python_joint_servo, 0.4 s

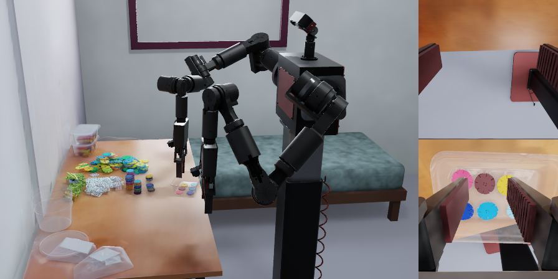R joints -14 92 51 -50 49 100 75, 447 28 77, 3 -1 -100, -26 -97 0, 38. L joints 50 71 -95 -114 -48 141 -50, 383 458 146, 4 -1 -100, 0 -100 1, 86. Camera 514 1776 855, -10 -93 -34, -99 11 0
right.servo_j([-0.247, 1.603, 0.888, -0.867, 0.857, 1.745, 1.304])
right.gripper.move(0.038)
left.servo_j([0.868, 1.246, -1.663, -1.985, -0.836, 2.465, -0.867])
left.gripper.move(0.086)

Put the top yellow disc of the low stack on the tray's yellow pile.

right.servo_j([-0.224, 1.579, 0.904, -0.882, 0.876, 1.778, 1.301])
right.gripper.move(0.039)
